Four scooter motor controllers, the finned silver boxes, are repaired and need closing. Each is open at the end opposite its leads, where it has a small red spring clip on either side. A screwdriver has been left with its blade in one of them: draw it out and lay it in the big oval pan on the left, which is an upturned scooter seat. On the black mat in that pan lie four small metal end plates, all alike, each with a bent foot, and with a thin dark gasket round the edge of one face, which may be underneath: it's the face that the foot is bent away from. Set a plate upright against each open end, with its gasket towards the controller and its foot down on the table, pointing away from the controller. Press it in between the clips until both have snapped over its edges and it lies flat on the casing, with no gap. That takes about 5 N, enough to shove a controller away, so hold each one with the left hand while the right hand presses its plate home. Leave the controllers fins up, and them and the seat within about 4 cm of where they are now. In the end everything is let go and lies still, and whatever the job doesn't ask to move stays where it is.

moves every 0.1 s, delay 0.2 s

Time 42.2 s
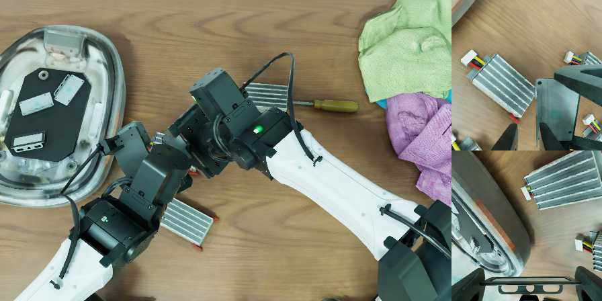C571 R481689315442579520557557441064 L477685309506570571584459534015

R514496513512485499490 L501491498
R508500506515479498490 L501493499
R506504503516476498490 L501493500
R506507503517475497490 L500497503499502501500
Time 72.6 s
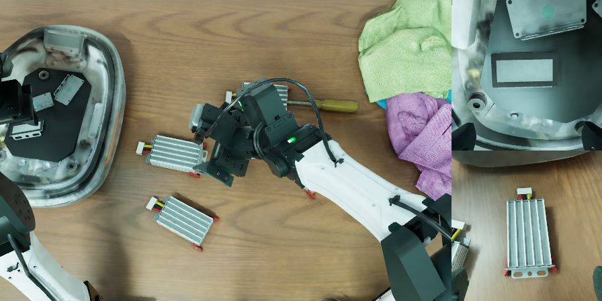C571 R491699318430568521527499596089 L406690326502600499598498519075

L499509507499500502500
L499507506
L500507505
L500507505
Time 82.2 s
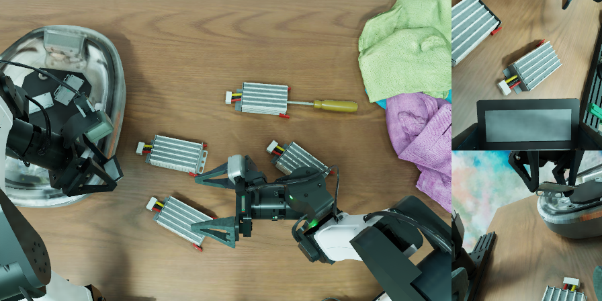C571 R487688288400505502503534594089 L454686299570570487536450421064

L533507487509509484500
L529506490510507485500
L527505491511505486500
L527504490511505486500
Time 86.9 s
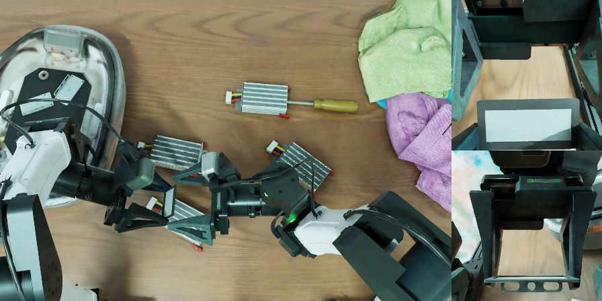C571 R477688289400505500502534594089 L477691287589542484498466406064

hold
hold
hold
R500500500500500500460
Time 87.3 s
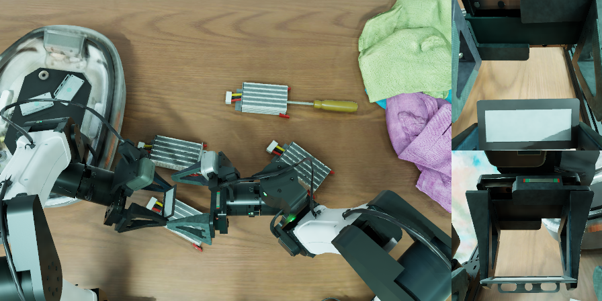C571 R477688290400505500502534594089 L477691287589542484498466406064

R500499500500500500460
R500500500500500500481
R500499501500500500487
R500499501500500500487
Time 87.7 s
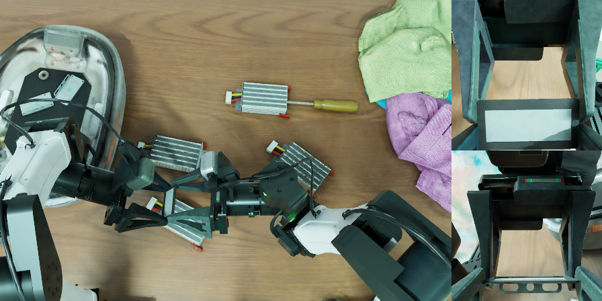C571 R477688289400505500502534594063 L477691287589542484499467406064

R500499501500500500487
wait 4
L500499500500500500514
L500499500500500500514
L500499500500500500509
hold
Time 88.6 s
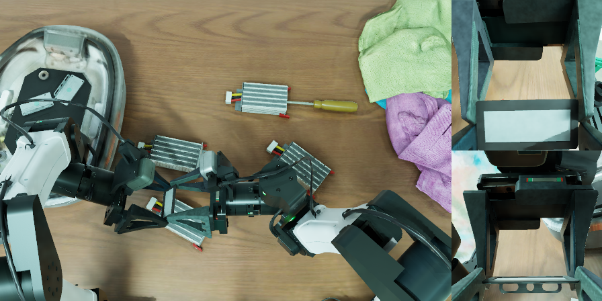C571 R477688289400506500502535594063 L477691287589542484499466406073

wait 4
R507503498 L496498501
R512506497 L493496502
R520516492498503495490 L486496505500500502500
R527527488496506489490 L481496509500500504500
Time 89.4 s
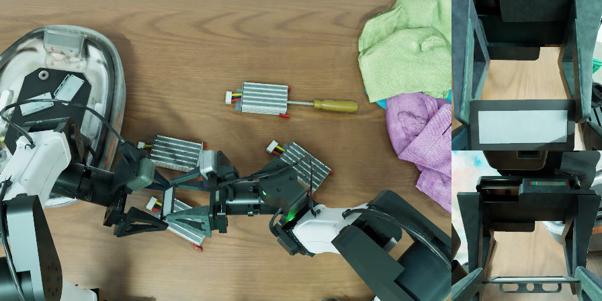C571 R477687290400504500501533594063 L477690286589542482498464407077

R527529488497509483490 L482502510496498510500
R523523491502511481490 L486509509492497515500
R518517492507511480490 L490513507487494519500
R516517491509509479490 L493513507486491522500
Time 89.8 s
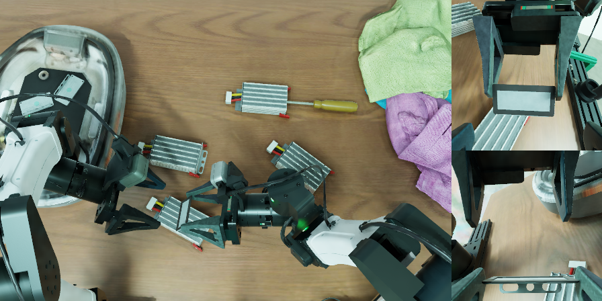C571 R484696286402519504512540591063 L474689287587545481500462408077

R515519491510507478490 L495511506486488523495
R515520493511506477490 L496510506486485524495
R513518494512504477490 L495511506486482523490
R511513497514503477490 L495512505486480522490
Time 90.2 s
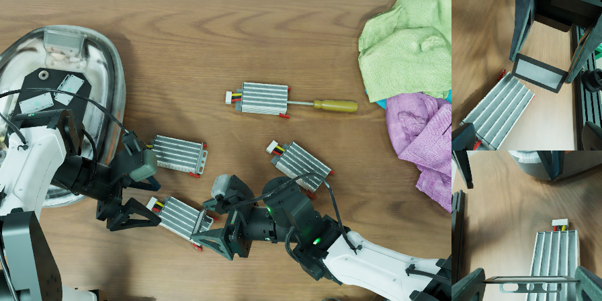C571 R490703282411544513530533589063 L472692288577560482515455412074

R507512501515501479490 L495514503487477520490
R506515502516500479490 L496515501488475519490
R506521502513499482490 L496515501489473517490
R506526502511499484490 L495514502491471515490
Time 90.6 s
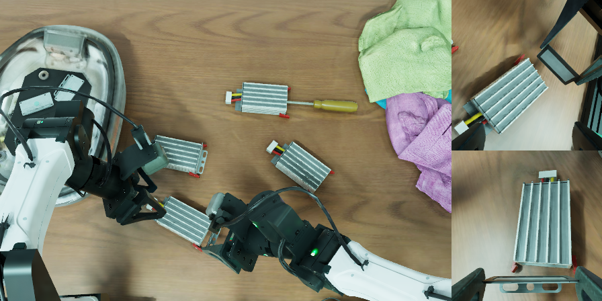C571 R495711279427566518538517591063 L472695290566575489539454420060

R504519502507499489490 L495514502492470513490
R501510501505499493490 L495514502493469512490
R499502501504499497490 L495514503494469509490
R498501500502499498490 L495514503495468508490
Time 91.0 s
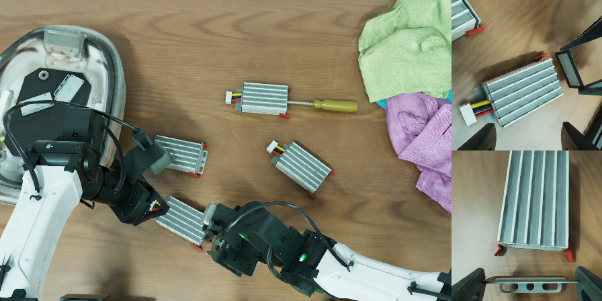C571 R497718279438574524539503592063 L473698291556583501563459434044

R498501499 L495514503496467505490
R497501498 L495514503498467503490
R498500498 L494517503498471502490
R498500499 L494519502497476501490
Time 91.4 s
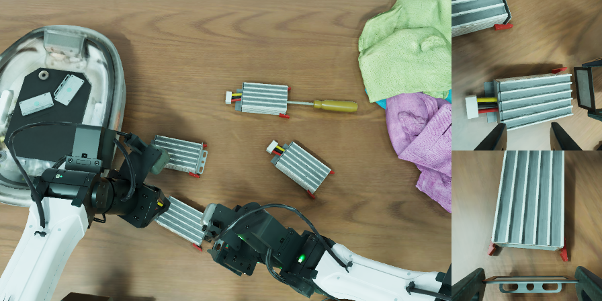C571 R497718279439575526540500592063 L473701292548586517581464454029

L494519503497481501490
L494517502498485500490
L495514503499487500492
L496510502499490501495
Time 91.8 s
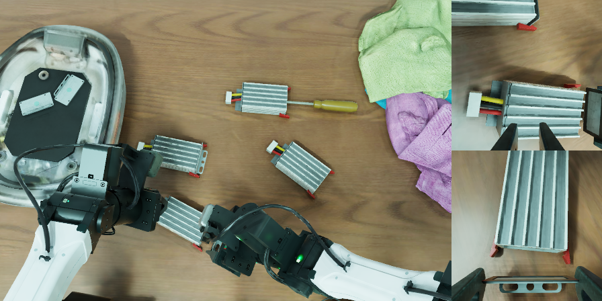C571 R497718279439575526539500592063 L473706292544586526589464472014

L497509503499492501500
L496510504500492501500
L496512503501492501500
L496510502500494501500
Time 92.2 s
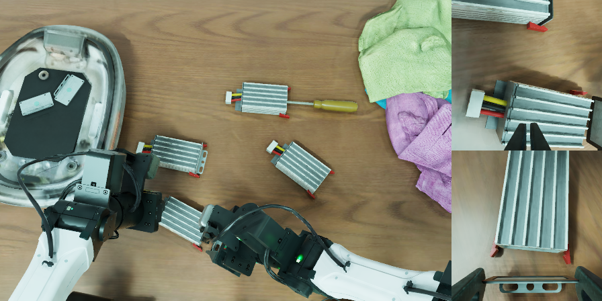C571 R497718279439575526539500592063 L473709292542586529590463479004

L496506502500495501500
L497503503500497501500
L497503503
L497503503
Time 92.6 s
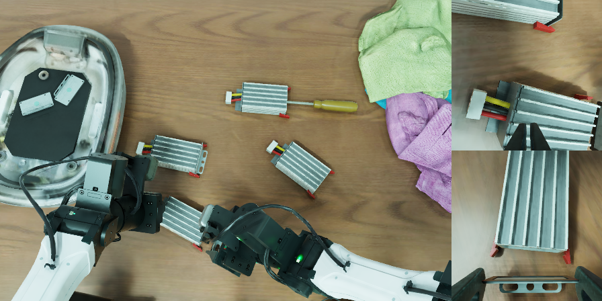C571 R497718279439575526539500592063 L473711292541586531591462483004

L497503503
L497503502
L498503501
L498503500
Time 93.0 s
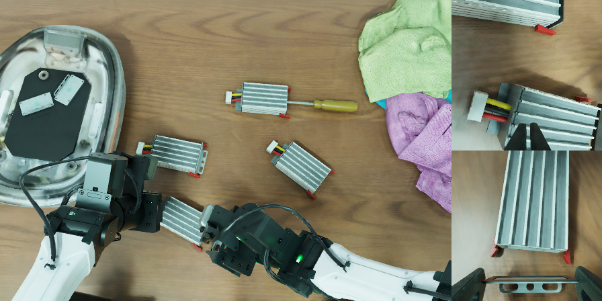C571 R497718279439575526539500592063 L472711293541586532591463483004

L499502500
hold
hold
hold
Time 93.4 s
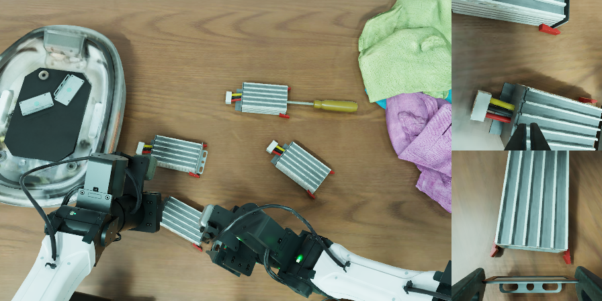C571 R497718279439575526539500592063 L472711293540586532592463484004

hold
R500502499 L503504499
R499503498500499501490 L507508498501499500500
R498504498 L507514495
R498505497 L504518493498498501500
R499505497 L500516492496498502500
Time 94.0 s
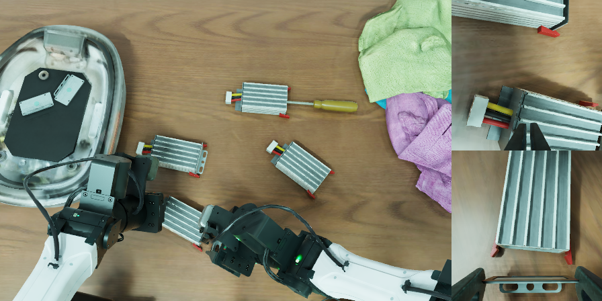C571 R496718279439575525538500592063 L473713293540585534592463484004

R500504499500500501490 L498512491495498502500
R498503501 L497510490495499502500
R497504502 L498510490495500502500
R496504502 L498510490496500502500
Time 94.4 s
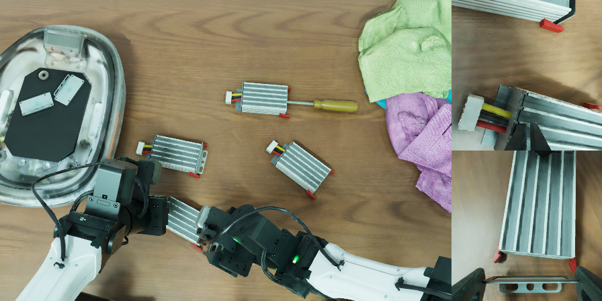C571 R495719279438574525538500593063 L474716292540585534592463485003

R494501503 L498510490496500502500
R495498506 L498510490496500502500
R497498507 L498510490496501503500
R498498507 L498510490496501502500
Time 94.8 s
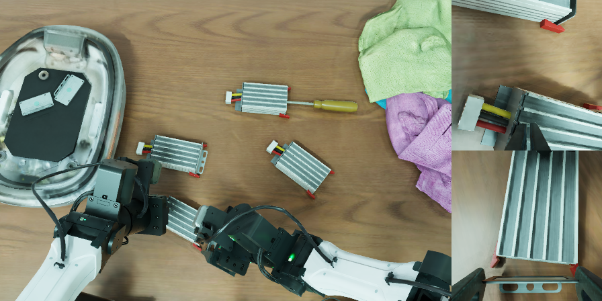C571 R494720279439575525537500593063 L474716292540585534592463486003

R497498507501502502490 L498509490496501502500
R496498505501504502490 L498509490496501502500
R497499504500506502490 L498508491496500502500
R497499504500506502490 L498508492496500502500
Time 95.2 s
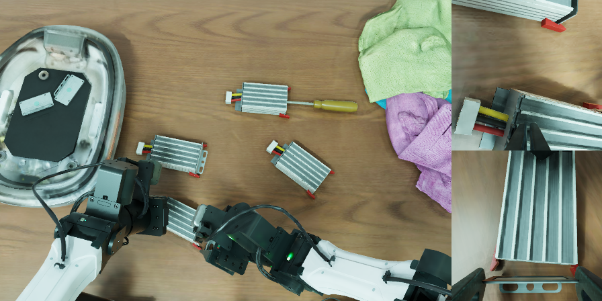C571 R493720280439575525538500593063 L474716292539585534592463486003

R497499504500505501490 L498506493497500501500
R498499503500504501490 L499506493497500501500
R498499503500503501490 L499506493
R498499503 L498506493497500501500
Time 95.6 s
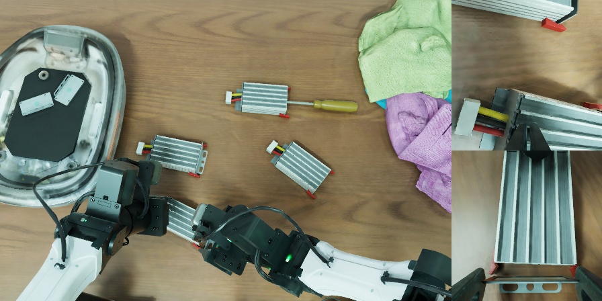C571 R493720280439575527541500591063 L474716292539586534592464486003

R499499502 L499505494
R499499502 L499505493497501501500
R499499502 L499505493
L499505494
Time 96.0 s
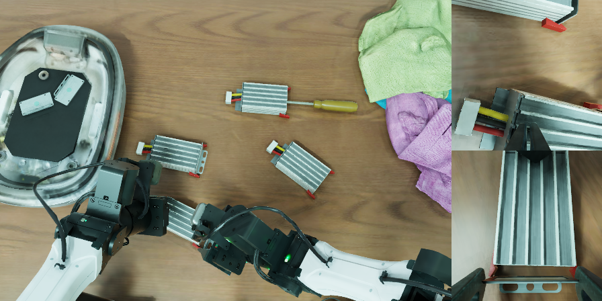C571 R493720280439574528542500591063 L474716292539586534592464486003

L499505494
L499504494
L499504494
L499504494
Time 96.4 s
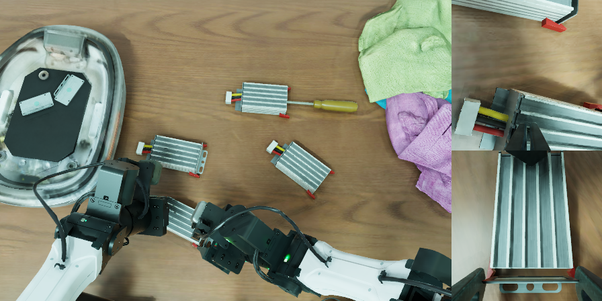C571 R493720281439574529543500590063 L474716292539586534592464486003

L499504494
L499504494
L499504494
L499504494
L499504494
L500507491496501500500
L500508488494501500500
L500508488494501500500
L500509488494501500500
R499500500501499501490 L500510487494501500500
R496500502 L500510487494501500500
R494501503501499503490 L500510487494501500500
R493502503502499503490 L500510486494501500500
R494501503502499503490 L500510486494501500500
R496502502 L500510486494501500500
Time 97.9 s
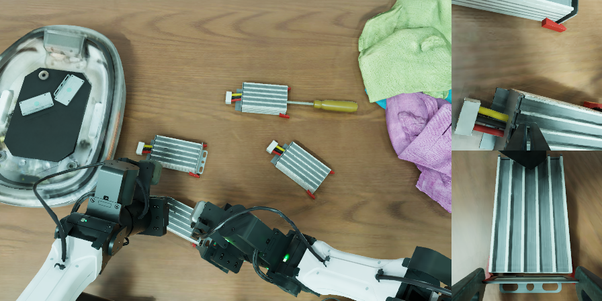C571 R492720282439573530543500590063 L474716292539586534592464486003

R497502500 L501510486493502500500
R498502500 L501510486493502500500
R498501500 L501510486493502500500
R498501500 L502510486493502500500
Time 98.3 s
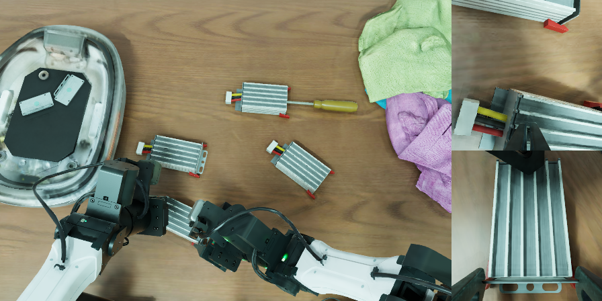C571 R491720282438572531543499590063 L474716292538586535593465486003

R498501500 L501510486493502499500
R498501500 L501510486493502499500
R498501500 L502510486493502499500
R498501500 L502510486493502500500
R498501500 L502510486493502500500
R498501500 L502510486493502499500
R498501500 L501510486493502499500
R498502500 L501510486493502500500
R497501501500498501507 L501510486493501500500
R495501502500497502500 L501510486493501500500
R493501503500496502500 L501510486493501500500
R492500503500495502500 L501510486493502500500
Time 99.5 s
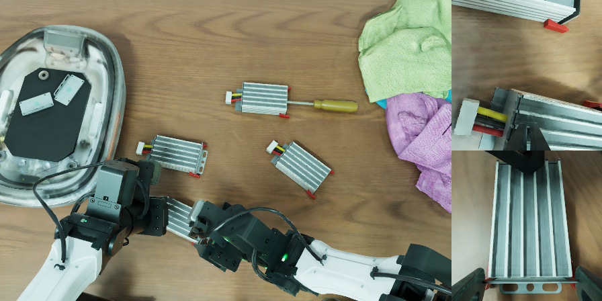C571 R491720282438572531543499590064 L474716292538586535593465486003

R493500502499496502500 L501510486493502500500
R492500501499498502500 L501510486493502500500
R492500501499500502500 L501510486493502500500
R492500502499502502500 L501510486493502500500
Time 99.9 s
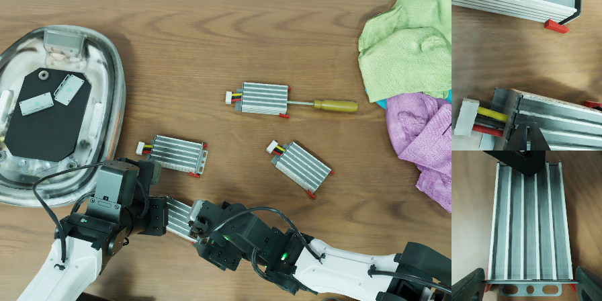C571 R490720283437571530542499591064 L473716293538586535593465486003

R492500502499503502500 L501510486493502499500
R492500501499503502500 L501510485493502499500
R493500501498503502500 L502510485493502499500
R493500501498502502500 L502510485493502499500
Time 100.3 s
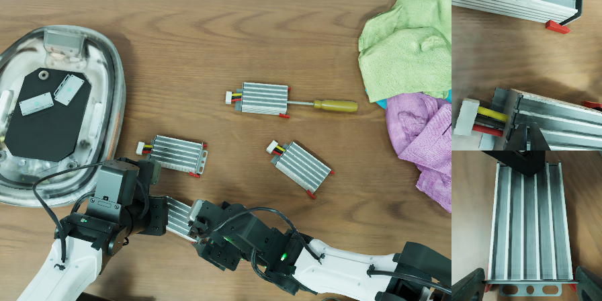C571 R490720283437571531543499590064 L473716293537586535593465486003

R493500501498502502520 L502510485493502499500
R493500501498502502520 L502510485493502499500
R494500502499502502512 L502510485493502499500
R501503500 L502510485493502499500
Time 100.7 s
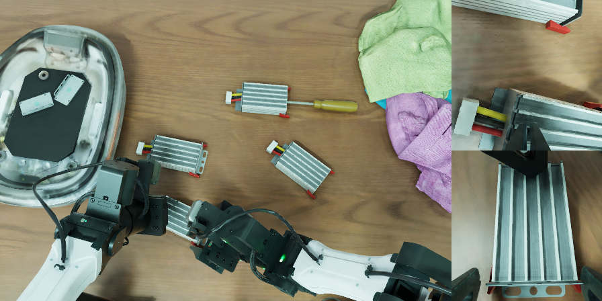C571 R489720283436570531544500590077 L473716293537586535593466486003

R504504499 L502510485493502499500
R504503499 L502510485493502499500
R503503499 L502510485493502499500
R503503499 L502510485493502499500
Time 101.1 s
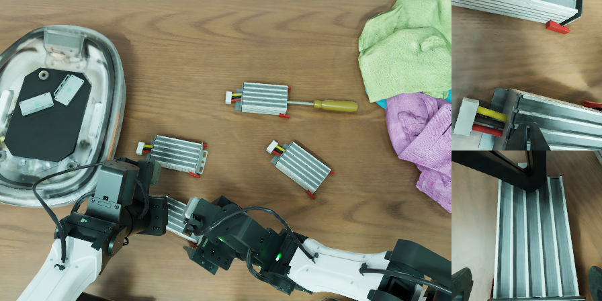C571 R487720283435569532545501589083 L473716293537586535593465486003

R509502497499499497500 L503506491496501498500
R514501495498498495500 L504502497498501497500
R513499495499498496500 L504502497498501497500
R510492497500497498500 L504501498499501497500
R512493497500497497500 L504499498
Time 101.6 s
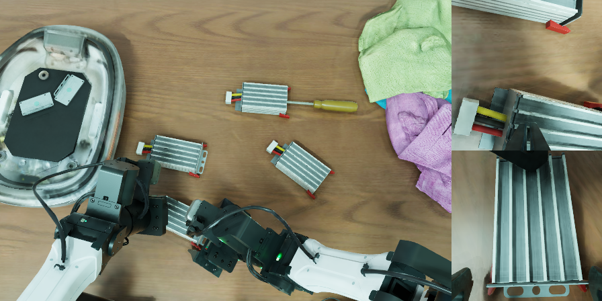C571 R490722282439573530545502589083 L473716293537586535593465486003

R512494497500497497500 L505498499499501497500
R510492498500497499500 L505496500500501497500
R507493499 L505496500
R505494500 L505493501
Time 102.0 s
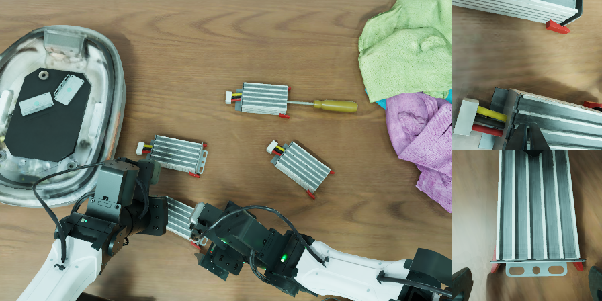C571 R493721280442577528544501590083 L473716293537586535593465486003

R504496500 L505491501
R504497500 L506488502
R504497500 L506489502
R504497500 L506489504501501497500
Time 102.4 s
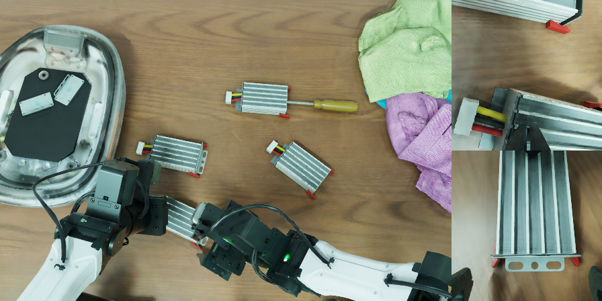C571 R494720280442577527543501590083 L473716292537586535593465487003

R503498499 L506489505502500497500
R504501498 L506489505502500497500
R503503498 L505489505502501497500
R502502499 L505490505502501497500
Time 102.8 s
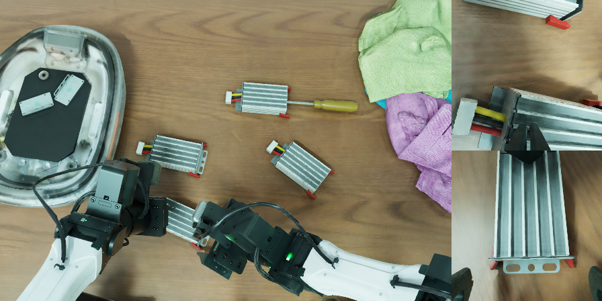C571 R494719280441576527542501591083 L473716292537587533593465487003

L505490506502501498500
L504490507503500498500
L504491507503500498500
L503491507503500498500
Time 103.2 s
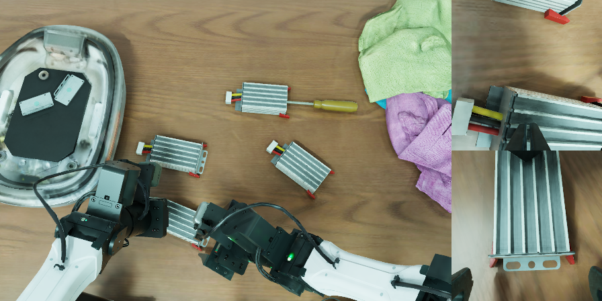C571 R494719280441576527542501591083 L474716291537587532593465488003

L502492507503500498500
L501495505
L500498503
L499499502
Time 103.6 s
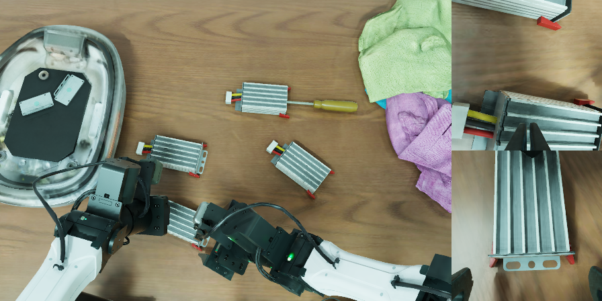C571 R494719280441576526542501591083 L475714292539586532592463487003

L499499502
L499499502
hold
hold
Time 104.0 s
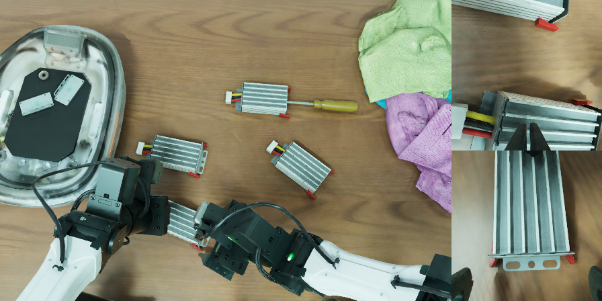C571 R494719280441576526542501591083 L475714292539586533592463487003

hold
L500493500
L500486500
L500470501
L500459501
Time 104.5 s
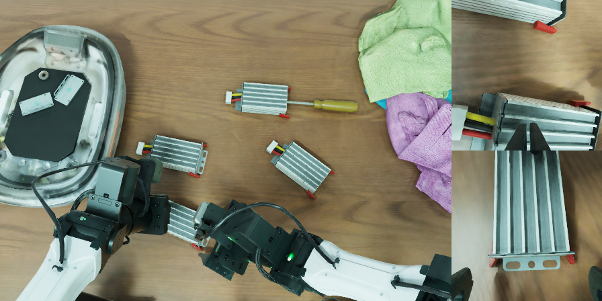C571 R494719280441576526542501591083 L475713292540586533592463487003

L496447507502501502500
L492442512502502503500
L482456521503503507519
L475474528502504509519
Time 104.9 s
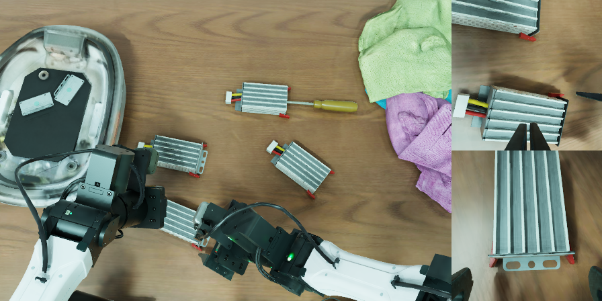C571 R494719280441576526542501591083 L475701292539586532592463487003

L471490527500506512509
L468498527499507513500
L467501529500508514500
L465505530499508515500
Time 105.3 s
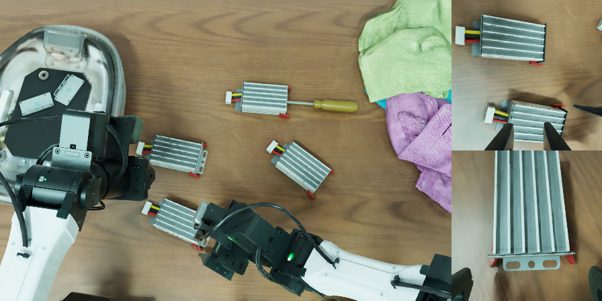C571 R494719280441576526542501591083 L468687302534588534594469486021

L473506520498508512500
L472506519497508512500
L469505522497507512500
L465506528497507513500
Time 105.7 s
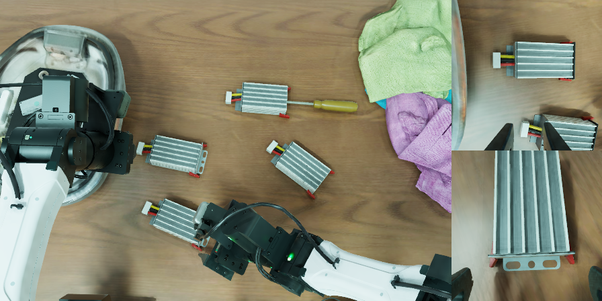C571 R494719280441576526542501591083 L459686312527591533596479480021

L472507519497506511500
L472507519496507511500
L469506521495507511500
L464507527494508512500
